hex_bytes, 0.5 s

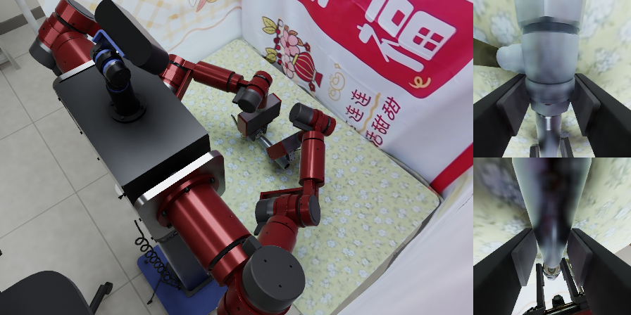R 132 1088 661, -43 87 24, -78 -22 -59, 32. L 73 1093 737, 0 100 0, 79 0 61, 40. Camera 1128, 0 86 50, 100 0 0

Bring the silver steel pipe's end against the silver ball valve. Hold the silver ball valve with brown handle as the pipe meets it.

7F77F58008078027ECFFF7FF80080D800800800FFF
